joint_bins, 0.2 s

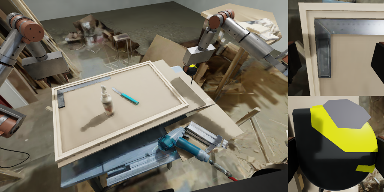R joints -21 48 42 -66 61 96 17, 757 -413 127, 20 2 -98, 15 -99 1, 69. L joints -147 -80 123 -80 -33 120 -61, 719 310 174, 11 4 -99, 27 -96 -1, 71. Torso joints 542. Base. Head -11 49. Camera 154 -13 632, 65 -12 -75, -18 -98 0

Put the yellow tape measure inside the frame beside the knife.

132 128 129 128 129 132 128 212 128 128 128 128 128 128 128 255 128 128 128 128 128 128
